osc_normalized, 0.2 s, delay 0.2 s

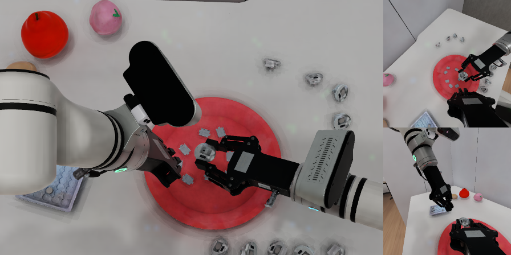R 320 14 124, 37 85 -37, 90 -43 -8, 31. L 305 71 154, 21 -30 -93, -82 -57 0, 9. Camera 109 38 780, 36 1 -93, 2 -100 0

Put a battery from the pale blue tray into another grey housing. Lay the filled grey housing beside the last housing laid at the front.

[-0.015, 0.023, 0.003, 0.054, -0.076, 0.125, 0.41, -0.005, -0.036, 0.014, 0.000, 0.000, 0.000, 1.00]
